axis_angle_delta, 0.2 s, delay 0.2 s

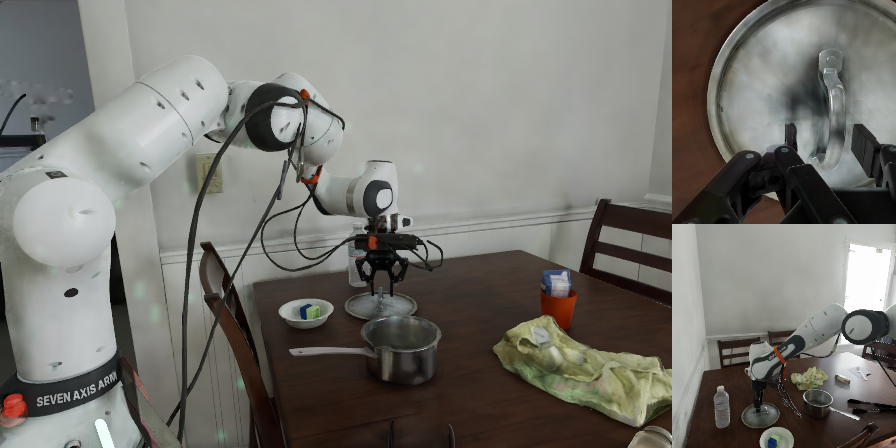R 734 78 42, 0 0 -100, -60 80 0, 42. Camera -115 -615 476, 69 69 -22, 70 -71 -4

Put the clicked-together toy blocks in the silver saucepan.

position: -0.2 0.0 0.3; rotation: -0.14 0.97 -0.22 0.2; gripper: 4.2
